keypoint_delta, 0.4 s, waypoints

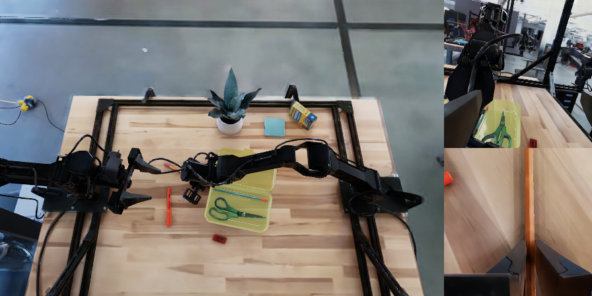R -82 1034 357, -44 87 24, 47 0 88, 6. L -183 814 267, 98 -6 -16, -17 -20 -96, 80. Camera 1046, 1 91 42, 100 -1 0

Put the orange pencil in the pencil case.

R502444499503500505497500494 L500500500500500500500500500
